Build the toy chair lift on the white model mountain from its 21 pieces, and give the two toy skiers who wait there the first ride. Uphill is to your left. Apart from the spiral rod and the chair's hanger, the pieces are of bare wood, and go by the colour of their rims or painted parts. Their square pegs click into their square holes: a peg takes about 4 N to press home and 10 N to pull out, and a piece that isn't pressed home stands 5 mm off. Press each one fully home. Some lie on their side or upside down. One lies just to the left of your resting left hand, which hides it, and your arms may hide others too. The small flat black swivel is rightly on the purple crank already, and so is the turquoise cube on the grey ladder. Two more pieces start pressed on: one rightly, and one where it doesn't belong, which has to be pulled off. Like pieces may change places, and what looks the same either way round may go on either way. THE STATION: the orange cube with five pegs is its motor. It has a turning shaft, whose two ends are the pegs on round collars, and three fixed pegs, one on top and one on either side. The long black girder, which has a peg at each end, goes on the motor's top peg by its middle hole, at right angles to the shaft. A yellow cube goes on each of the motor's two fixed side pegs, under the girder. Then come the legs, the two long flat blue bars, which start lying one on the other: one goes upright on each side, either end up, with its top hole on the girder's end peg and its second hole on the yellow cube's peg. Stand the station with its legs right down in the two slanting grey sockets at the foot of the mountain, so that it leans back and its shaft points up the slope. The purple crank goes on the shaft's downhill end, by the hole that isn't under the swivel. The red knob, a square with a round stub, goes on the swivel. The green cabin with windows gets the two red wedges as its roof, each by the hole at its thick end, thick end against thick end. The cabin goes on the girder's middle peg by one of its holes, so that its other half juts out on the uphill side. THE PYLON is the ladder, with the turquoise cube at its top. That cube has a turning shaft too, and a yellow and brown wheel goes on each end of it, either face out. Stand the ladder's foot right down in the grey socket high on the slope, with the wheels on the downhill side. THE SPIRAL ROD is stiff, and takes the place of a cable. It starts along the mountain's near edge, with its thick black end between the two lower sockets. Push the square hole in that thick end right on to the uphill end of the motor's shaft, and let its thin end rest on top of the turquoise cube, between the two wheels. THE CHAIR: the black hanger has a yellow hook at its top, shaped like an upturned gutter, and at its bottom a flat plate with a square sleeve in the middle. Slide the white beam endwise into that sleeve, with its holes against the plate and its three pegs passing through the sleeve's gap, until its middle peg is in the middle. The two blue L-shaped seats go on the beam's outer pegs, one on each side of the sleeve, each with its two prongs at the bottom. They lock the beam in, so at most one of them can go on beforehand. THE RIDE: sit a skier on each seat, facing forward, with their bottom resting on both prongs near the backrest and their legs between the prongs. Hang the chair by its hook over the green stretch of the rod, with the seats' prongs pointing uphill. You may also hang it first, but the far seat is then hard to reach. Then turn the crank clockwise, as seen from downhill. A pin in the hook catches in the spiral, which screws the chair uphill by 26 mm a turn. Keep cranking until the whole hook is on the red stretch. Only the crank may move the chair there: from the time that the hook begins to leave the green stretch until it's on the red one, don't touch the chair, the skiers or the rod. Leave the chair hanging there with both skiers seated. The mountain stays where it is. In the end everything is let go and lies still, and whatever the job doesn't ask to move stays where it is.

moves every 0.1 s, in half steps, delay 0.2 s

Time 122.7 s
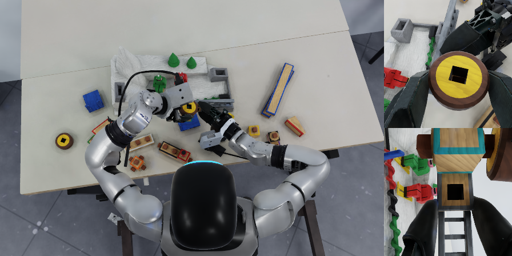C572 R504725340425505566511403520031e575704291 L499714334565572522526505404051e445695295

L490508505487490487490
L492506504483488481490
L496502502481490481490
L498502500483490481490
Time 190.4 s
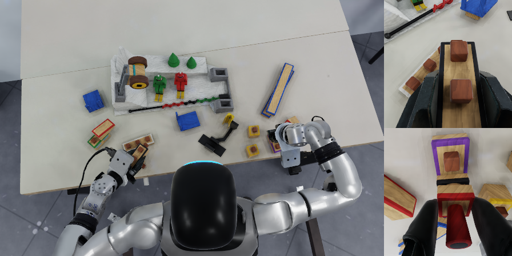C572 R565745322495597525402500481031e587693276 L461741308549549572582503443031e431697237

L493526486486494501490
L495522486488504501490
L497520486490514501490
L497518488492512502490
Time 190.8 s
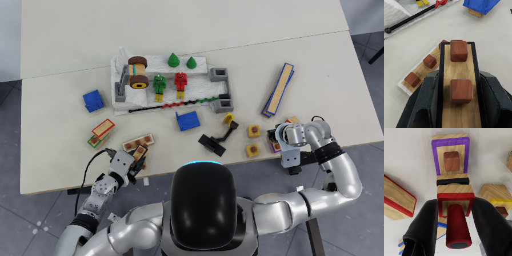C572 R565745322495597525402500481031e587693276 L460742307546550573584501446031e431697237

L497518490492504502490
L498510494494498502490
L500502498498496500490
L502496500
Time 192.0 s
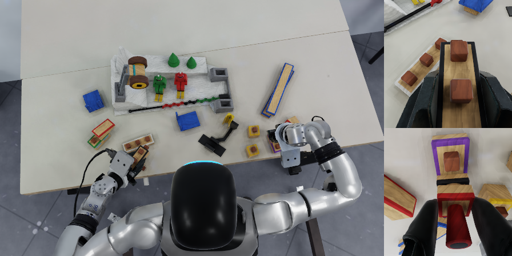C572 R565745322495597525402500481031e587693276 L461742307549551571582501443031e431697236

R500500500500500500515
R500500500500500500515
R500500500500500500512
hold
hold
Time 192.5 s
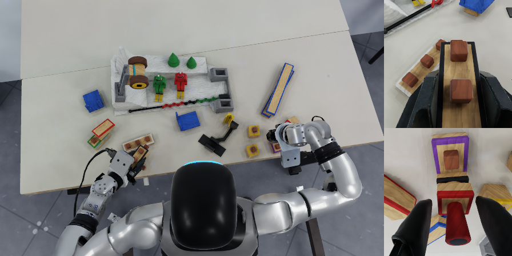C572 R565745322495597525402500481044e587692276 L461742307549550571582501443031e431697236

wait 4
R500480494
R503460490
R496436496498500502500
R488426505496502506500
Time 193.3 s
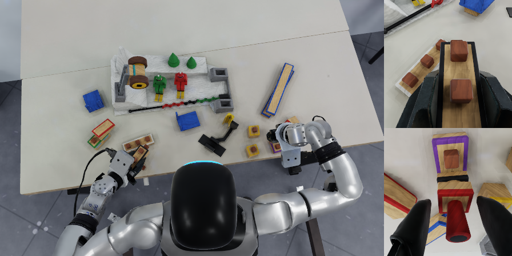C572 R565743322495597525402500482045e587691277 L461742307549551571582501443031e431697237

R479430519489506509500
R479442521483510509500
R471454526475510511500
R471462524470512508500
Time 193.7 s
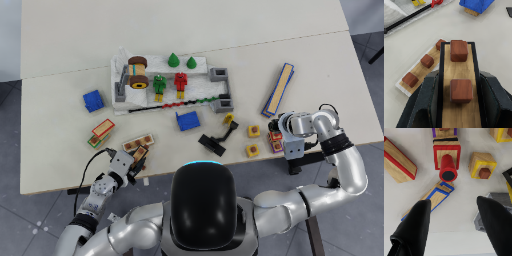C572 R562728326493596527402497482045e586683280 L461742307549551571582501443031e431697237

R457498516462514504500
R452530507456518496500
R457572486462518490500
R469590472473518485500
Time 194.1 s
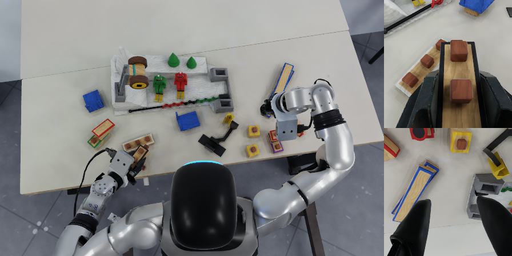C572 R554721333490598515401491487045e579680291 L461742307549551571582501443031e431697237

R486588465485514485500e504520500
R486578471495508486500e502516498
R497548482499504490500
R498524492
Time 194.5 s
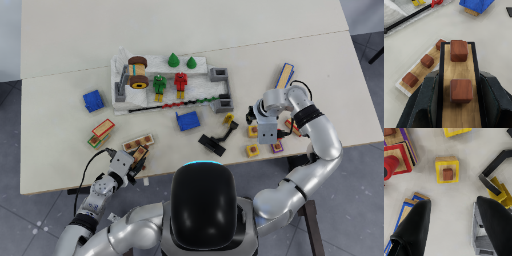C572 R548736327497600499400497498045e575683296 L461742307549551571582501443031e431697237

R502506500
R502504500
hold
hold
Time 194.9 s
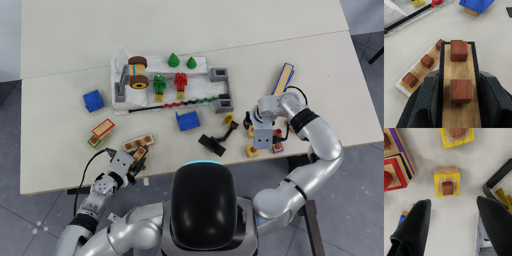C572 R548738326499600499400499499045e576684296 L461742307549551571582501443031e431697237

hold
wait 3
R502516502500494500500
R504530504502490500500
R506528504502492500500
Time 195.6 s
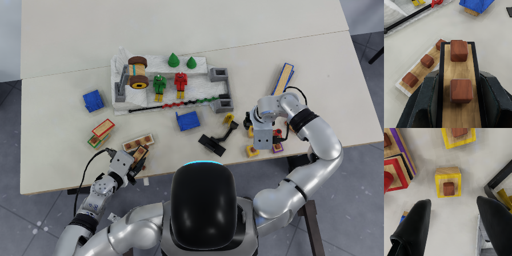C572 R548739326500600499400500499045e576684296 L461742307549551571582501443031e431697237

R506522506
R502520506502496500500
R502522504
R502518504
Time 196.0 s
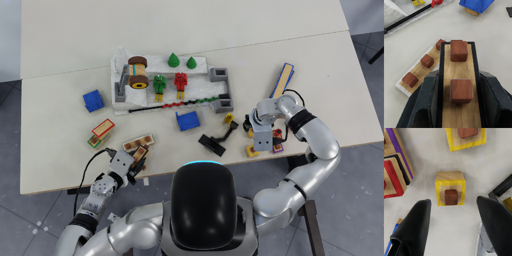C572 R548745326500600499400500494045e575687296 L461742307549551571582501443031e431697237

R502512502
R502510502
R500512502
R500516502
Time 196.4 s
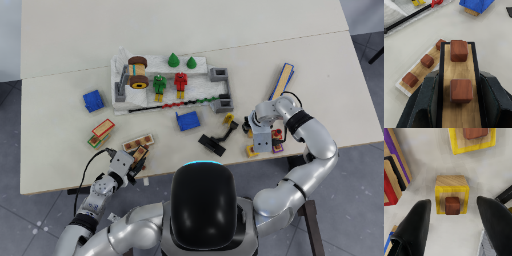C572 R548747326500600499400500493045e575689296 L461742307549551571582501443031e431697237

R500512504
R502506504
hold
hold
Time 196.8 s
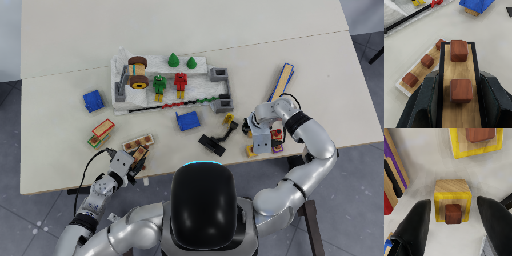C572 R548750326500600499400500492045e575690297 L461742307549551571582501443031e431697237

hold
R500498502500500500472
R500500502500500500472
R500500500500500500483
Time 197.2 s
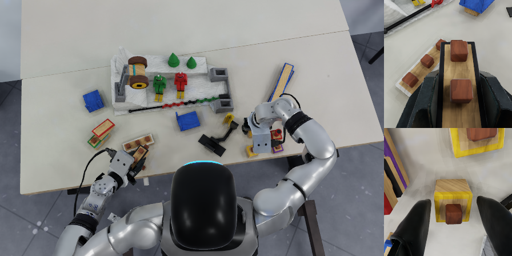C572 R548750327500600499400500493039e575690297 L461742307549551571582501443031e431697237

R500500500500500500487
R500498500500500500487
R502500500500500500487
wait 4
R500484500 L500482498
R502468500 L500464498
R490440495496502508490 L522444501516506499490
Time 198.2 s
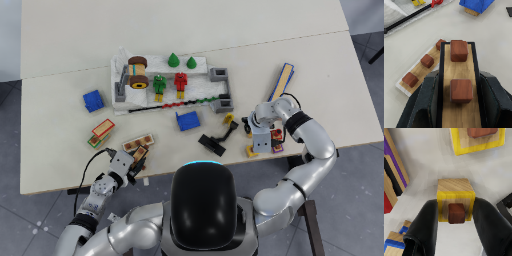C572 R549750327500600500400500493031e575689297 L461742307548551571582501443031e431697236

R477424489489504515490 L542436506534512498490
R455412480480512531490 L564444505552516497490
R439410473472516545490 L576458502562520497490
R431416472465522554490 L586468497564524497490
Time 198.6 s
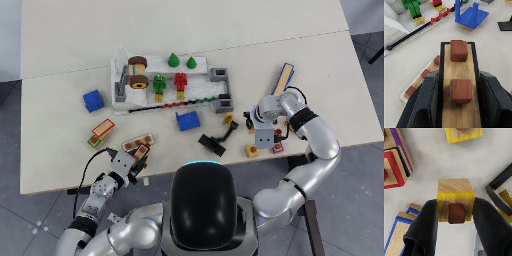C572 R547739327495600499400495495031e575685296 L464734307551543575581507441031e432696234

R425422472465522558490 L587474493562524499490
R425434474465524558490 L585478491560524499490
R425440476465524558490 L587478489562524499490
R425454478465524558490 L589478487562524499490
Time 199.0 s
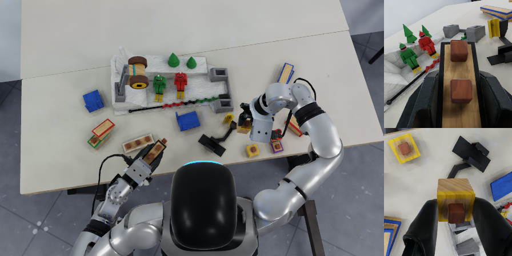C572 R536725323466593483406467511031e575680296 L477727309560511579574530440031e437708233

R425464480465526558490 L589480485562524499490
R425480480467526558490 L583482484556524499490
R423486480469526558490 L575484486550522499490
R423502482473522553490 L549492487530516500490
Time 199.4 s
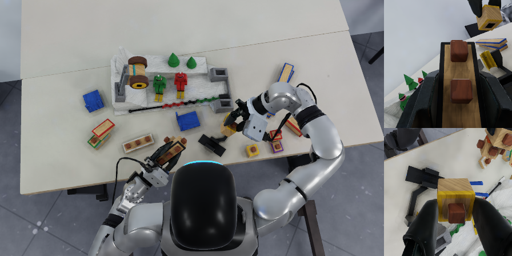C572 R524719320435572475424444533031e576682295 L491722309569482570567553448031e444721238

R423514484477518547490 L525498487512508499490
R435526486489510527490 L511500491
R447526489497504512490 L506496494
R468516494 L506494494
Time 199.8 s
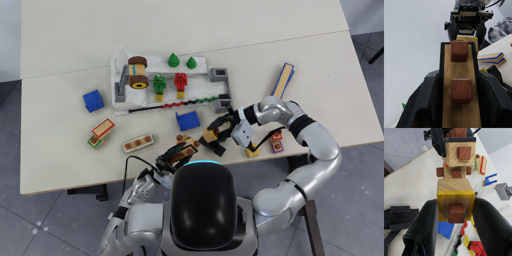C572 R510722316413543475450432554031e576689295 L498722308574471561563562453031e448727242

R484506497 L506494494
R496500500 L504494496
R496496498 L504494496
R496496498 L502496498
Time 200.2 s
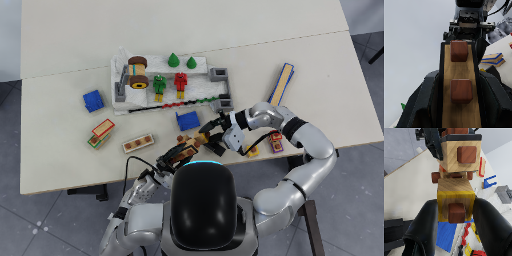C572 R506724315413544476451431553031e575692296 L498721307574471561563562453031e448727242

R496496498
R496498500
hold
hold
